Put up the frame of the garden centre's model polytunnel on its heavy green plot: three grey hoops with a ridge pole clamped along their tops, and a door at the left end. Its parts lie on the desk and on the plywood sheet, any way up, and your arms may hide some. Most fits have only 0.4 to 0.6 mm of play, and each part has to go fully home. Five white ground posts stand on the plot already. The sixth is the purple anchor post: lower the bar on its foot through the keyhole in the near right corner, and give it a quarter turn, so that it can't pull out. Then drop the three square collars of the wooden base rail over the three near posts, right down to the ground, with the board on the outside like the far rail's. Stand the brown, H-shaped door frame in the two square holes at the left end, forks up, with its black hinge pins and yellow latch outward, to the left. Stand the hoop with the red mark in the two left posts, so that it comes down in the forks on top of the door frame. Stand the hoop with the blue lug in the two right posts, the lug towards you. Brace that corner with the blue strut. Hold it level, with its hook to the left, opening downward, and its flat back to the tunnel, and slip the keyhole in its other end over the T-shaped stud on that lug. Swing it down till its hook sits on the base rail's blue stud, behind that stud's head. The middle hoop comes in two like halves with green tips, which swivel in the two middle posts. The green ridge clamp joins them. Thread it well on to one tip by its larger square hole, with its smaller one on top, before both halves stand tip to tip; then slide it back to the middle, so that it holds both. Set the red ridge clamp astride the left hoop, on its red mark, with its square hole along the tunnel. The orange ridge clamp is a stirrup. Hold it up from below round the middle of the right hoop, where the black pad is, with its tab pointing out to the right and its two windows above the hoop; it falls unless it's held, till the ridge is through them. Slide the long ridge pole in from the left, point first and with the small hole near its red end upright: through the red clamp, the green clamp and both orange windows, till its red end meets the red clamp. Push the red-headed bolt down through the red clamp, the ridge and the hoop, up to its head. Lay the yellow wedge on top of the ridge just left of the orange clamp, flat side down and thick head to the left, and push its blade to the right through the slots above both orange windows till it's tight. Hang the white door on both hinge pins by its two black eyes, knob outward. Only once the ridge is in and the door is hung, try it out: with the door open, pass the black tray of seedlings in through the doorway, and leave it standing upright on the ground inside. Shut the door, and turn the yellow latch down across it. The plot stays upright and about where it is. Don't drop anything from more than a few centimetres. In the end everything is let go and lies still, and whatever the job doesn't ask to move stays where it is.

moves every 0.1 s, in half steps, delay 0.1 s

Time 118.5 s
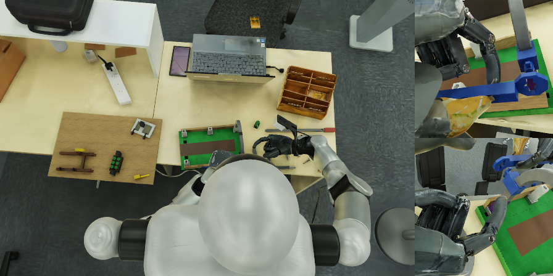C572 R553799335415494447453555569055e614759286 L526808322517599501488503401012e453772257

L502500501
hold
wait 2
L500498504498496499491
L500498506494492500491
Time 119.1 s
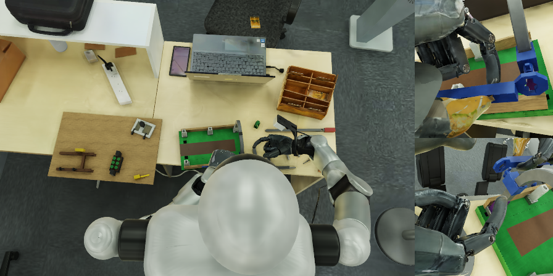C572 R553799335415494447453555569055e614759286 L526808323517599501488503401012e454772258

L500498504494494500491
hold
hold
hold
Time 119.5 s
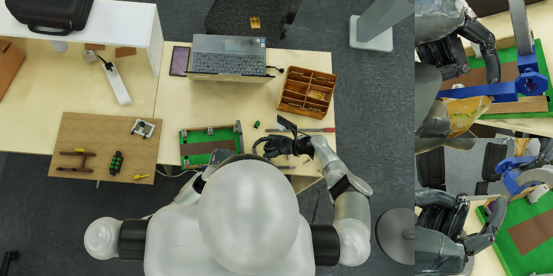C572 R553799335415494447453555569055e614759286 L526808324518598499491500400012e455772258

hold
L497500501501498503491
L497500501502498505491
hold
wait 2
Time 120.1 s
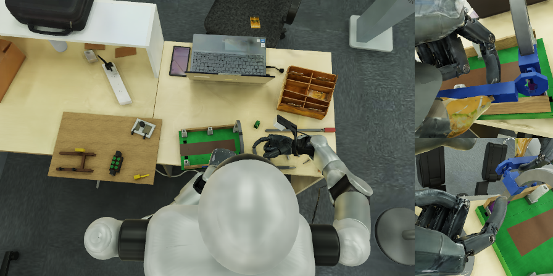C572 R553799335415494447453555569055e614759286 L526808324516599500492501400012e455772258

hold
Re500500500 Le495500507
L502500501
L500500500
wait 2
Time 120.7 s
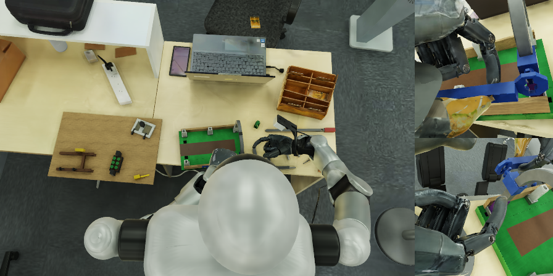C572 R553799335415494447453555569055e614759286 L526808324515599500492501400012e455772259

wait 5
L499500502
L500500504
L500500506
L500500506
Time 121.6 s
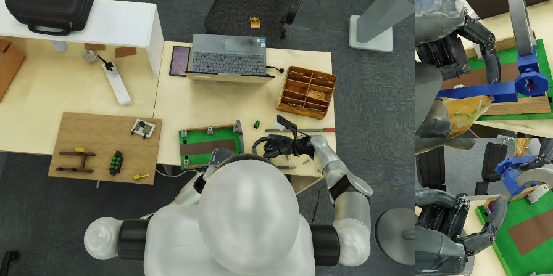C572 R553799335415494447453555569055e614759286 L526808324515599500492501400012e455772259

L500500506
L500500504
L500500504
L500500504
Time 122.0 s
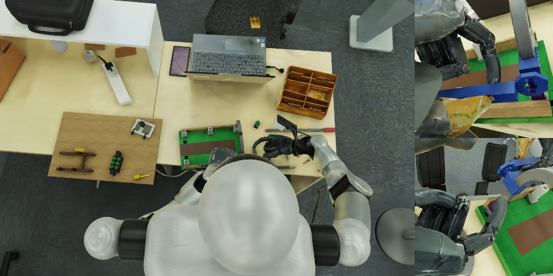C572 R553799335415494447453555569055e614759286 L526808325515599500492501400012e455772260

L500500504
L500502504
L502500507
L501500509
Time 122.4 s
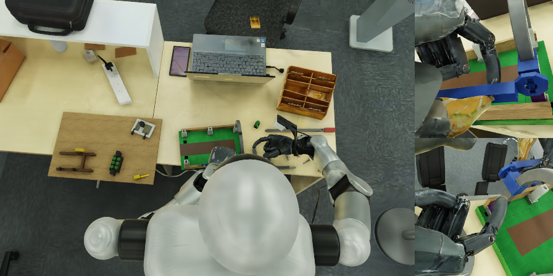C572 R553799335415494447453555569055e614759286 L526808326515599500492501400012e455772260

L501500509e512498498
L501500509e512498498
L503500503
hold
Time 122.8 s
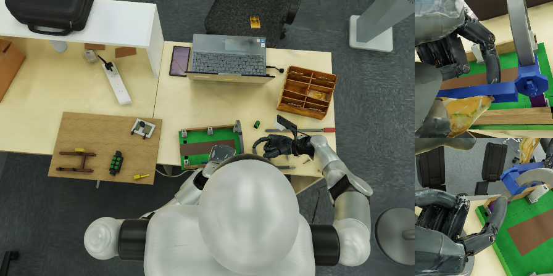C572 R553799335415494447453555569055e614759286 L526808328515599500492501400012e456771260

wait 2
L497500501
L495500502
L493500502
L491500501
L489500500
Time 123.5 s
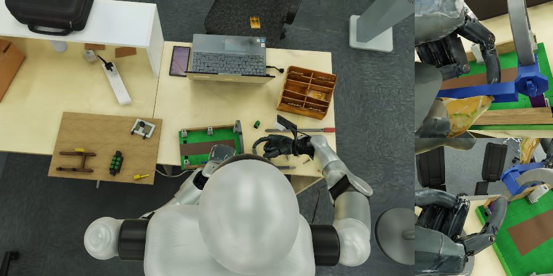C572 R553799335415494447453555569055e614759286 L526808328515599499492501400012e456771260

L492500499
L492502499
L500500500
hold
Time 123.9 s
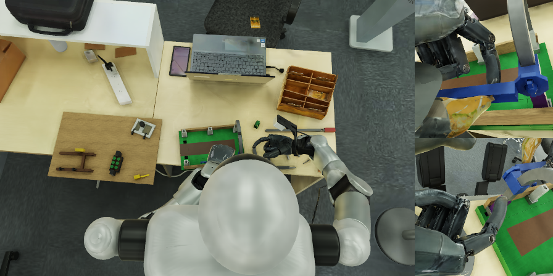C572 R553799335415494447453555569055e614759286 L525807327516599500491501400012e455772260

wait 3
L504502501499500497491
L507506503495498496491
L506504502496498494491
L502502501501500492491
